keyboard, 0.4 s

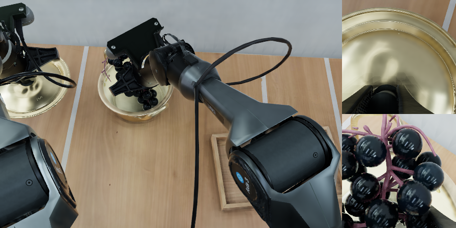R -74 632 426, -35 82 45, 81 3 58, 65. L -285 559 376, -9 95 31, 96 -1 29, 22. Camera 707, 0 89 46, 100 0 0

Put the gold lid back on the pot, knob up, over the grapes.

R> d1 f11 s2 k1 x10 L> x10
